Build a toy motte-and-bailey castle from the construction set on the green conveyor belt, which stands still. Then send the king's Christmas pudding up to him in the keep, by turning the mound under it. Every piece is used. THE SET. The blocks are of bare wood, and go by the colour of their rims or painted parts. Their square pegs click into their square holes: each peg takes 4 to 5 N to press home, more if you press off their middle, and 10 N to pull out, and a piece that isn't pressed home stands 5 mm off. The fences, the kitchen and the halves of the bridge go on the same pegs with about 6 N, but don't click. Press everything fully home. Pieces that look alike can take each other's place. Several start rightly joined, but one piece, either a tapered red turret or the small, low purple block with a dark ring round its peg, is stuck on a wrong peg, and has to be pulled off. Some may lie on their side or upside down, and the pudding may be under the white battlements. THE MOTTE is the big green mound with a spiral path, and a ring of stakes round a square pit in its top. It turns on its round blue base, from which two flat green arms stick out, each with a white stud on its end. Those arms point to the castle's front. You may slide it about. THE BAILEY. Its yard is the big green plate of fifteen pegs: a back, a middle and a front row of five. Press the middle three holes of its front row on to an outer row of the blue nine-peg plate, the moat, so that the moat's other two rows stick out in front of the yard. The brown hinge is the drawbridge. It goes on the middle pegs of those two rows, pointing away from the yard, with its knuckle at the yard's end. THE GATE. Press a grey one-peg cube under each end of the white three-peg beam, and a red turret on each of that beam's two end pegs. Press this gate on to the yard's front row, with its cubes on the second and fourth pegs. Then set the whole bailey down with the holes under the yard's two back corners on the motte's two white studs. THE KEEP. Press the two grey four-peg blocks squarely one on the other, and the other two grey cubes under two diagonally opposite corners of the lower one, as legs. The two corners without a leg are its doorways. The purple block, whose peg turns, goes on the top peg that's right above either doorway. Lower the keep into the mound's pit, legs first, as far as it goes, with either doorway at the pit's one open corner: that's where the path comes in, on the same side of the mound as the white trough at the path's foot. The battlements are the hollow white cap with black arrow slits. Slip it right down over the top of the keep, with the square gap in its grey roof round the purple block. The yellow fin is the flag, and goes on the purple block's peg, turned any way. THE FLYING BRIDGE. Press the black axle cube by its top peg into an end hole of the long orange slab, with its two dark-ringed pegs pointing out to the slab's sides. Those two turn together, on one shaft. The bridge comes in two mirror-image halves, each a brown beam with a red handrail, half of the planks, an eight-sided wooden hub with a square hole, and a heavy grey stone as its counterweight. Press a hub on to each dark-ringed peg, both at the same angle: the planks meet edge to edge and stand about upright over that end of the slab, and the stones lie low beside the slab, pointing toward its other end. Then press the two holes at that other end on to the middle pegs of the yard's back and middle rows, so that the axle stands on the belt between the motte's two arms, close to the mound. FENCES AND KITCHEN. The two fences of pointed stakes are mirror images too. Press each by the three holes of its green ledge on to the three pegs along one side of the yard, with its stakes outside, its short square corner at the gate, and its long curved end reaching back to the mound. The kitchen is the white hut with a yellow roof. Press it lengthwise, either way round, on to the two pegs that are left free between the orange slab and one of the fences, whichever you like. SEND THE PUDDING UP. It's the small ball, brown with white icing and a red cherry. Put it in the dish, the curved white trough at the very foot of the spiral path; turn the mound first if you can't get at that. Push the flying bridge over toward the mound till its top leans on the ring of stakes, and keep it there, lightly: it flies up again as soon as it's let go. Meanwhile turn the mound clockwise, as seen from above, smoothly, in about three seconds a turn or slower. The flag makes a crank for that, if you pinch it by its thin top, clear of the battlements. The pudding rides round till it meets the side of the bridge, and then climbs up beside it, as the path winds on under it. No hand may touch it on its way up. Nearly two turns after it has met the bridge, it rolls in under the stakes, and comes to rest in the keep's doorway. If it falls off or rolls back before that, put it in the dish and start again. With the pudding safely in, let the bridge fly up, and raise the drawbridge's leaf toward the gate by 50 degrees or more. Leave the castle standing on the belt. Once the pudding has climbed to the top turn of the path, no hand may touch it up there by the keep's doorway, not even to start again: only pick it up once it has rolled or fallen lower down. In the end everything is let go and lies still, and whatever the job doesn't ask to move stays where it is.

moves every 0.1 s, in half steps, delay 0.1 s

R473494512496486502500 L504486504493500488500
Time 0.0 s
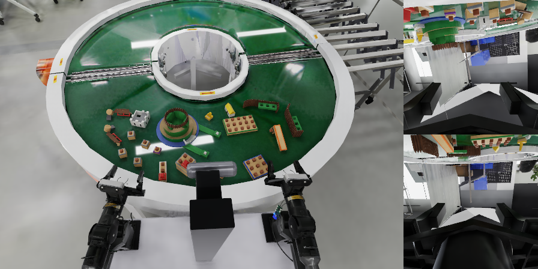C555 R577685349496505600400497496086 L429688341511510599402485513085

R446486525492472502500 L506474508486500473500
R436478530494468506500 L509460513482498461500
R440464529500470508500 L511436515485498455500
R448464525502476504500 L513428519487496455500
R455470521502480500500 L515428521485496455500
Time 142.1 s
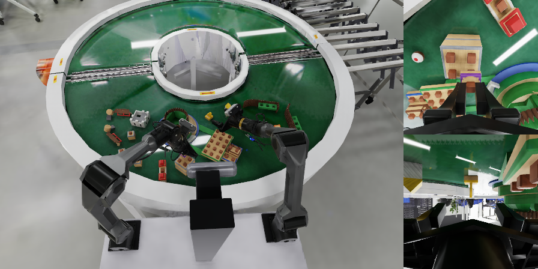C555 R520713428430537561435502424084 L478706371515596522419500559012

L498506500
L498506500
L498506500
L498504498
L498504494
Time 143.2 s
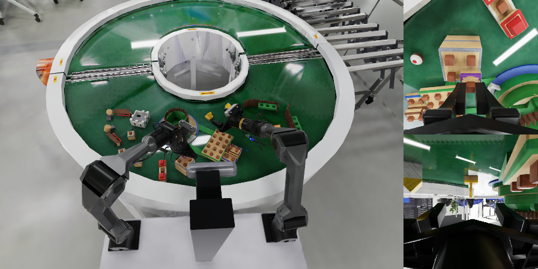C555 R520713428430537561435502424084 L478707371516596522419500559012

L492514494492500506490
L487532481485500509490
L480542473481498513490
L474552464477498515490
L467560454471500518490
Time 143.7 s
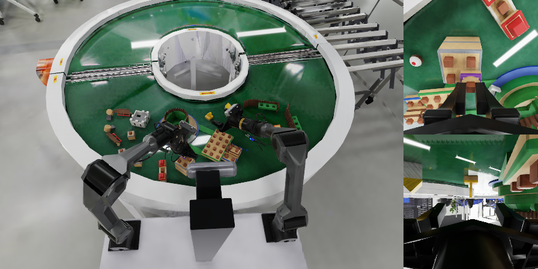C555 R520713428430537561435502424084 L478709371515597520419500559012

L463566448469500520490
L465564450469500520490
L465564450469498520490
L465562450471498520490
L465562452471500520490
L472550462475500515490
L478538471481500511490
L485526481488500507490
L491514489494498504490
L496500498498498500490
L500488504502498498490
L500490504
L500492502
L500492502
L500492502
L500492502
L500492502
L500492502
L500492502
L500492502
L500494502
L500494502
L500494502
L500494502
L500496502
L500496502
L500496502
L500496502
L498496502
L500496502
L500496502
L500496502
hold
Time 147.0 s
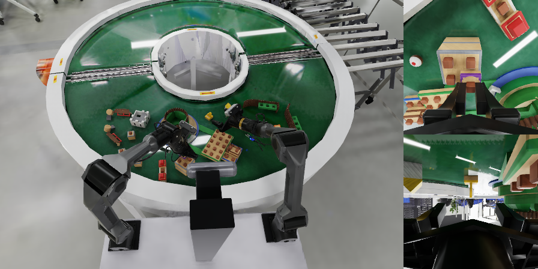C555 R520713428430537561435502424084 L478709371515597520419500559012

hold
L491522487492498506490
L483546475483494511490
L474560462477496515490
L469572452471498520490
L459586440465498524490
L452600427458498530490
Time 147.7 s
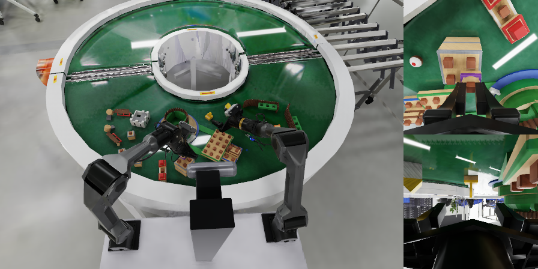C555 R520713428430537561435502424084 L477709370514597519418500557012

L452598429458500528490
L454596431460500528490
L454596429460500528490
L454596429460500528490
L463578446469500522490
L472562460477500517490
L482546473483500511490
L491530485492500508490
L498514498500502502490
L506496508506502496490
L504498506
L502502504
hold
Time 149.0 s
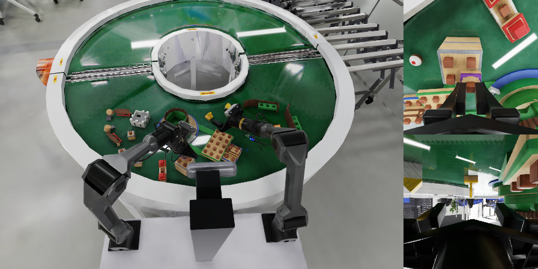C555 R520713428430537561435502424084 L478709371514597520418501557012

hold
L500504500
L500504500
L500504500
L500504500
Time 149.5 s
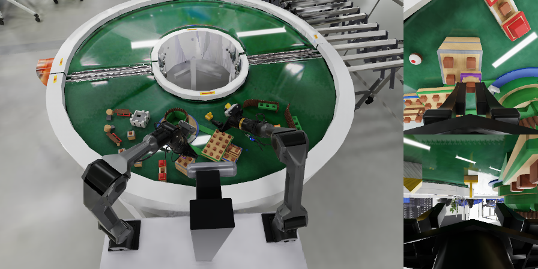C555 R520713428430537561435502424084 L478709371515597521418501557012

L500504500
hold
L500504500
L498504500
hold
L500502500500500500524
L502498500500500500524
L502496500500500500517
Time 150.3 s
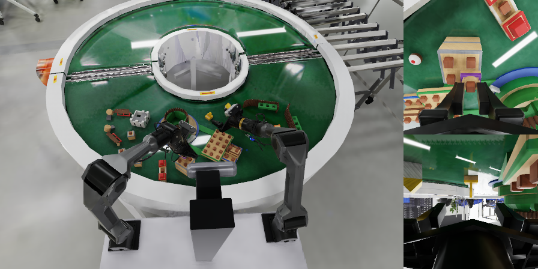C555 R520713428430537561435502424084 L478709371515597521418500557025

L502494500
L500478498
L498464496
L496470494
L496486496
